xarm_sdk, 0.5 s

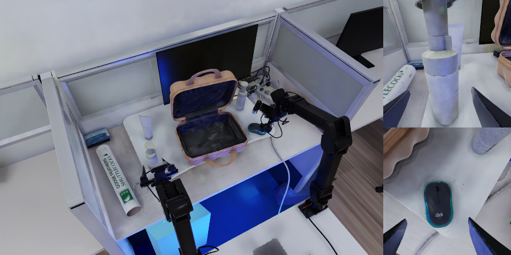R 425 -297 75, 40 17 -90, 57 -82 9, 86. L 441 285 73, 100 -1 2, -1 -100 0, 87. Camera -192 401 1092, 57 -28 -77, -44 -90 0
right.set_servo_cartesian([424.9, -297.2, 74.8, 174.3, -25.1, 37.1])
right.set_gripper_position(828)
left.set_servo_cartesian([441.4, 285.1, 73.2, -4.4, -89.0, -176.3])
left.set_gripper_position(843)

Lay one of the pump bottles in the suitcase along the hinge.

right.set_servo_cartesian([424.7, -297.3, 74.9, 174.3, -25.1, 37.0])
right.set_gripper_position(834)
left.set_servo_cartesian([468.3, 281.6, 70.9, 50.0, -89.8, -231.4])
left.set_gripper_position(738)
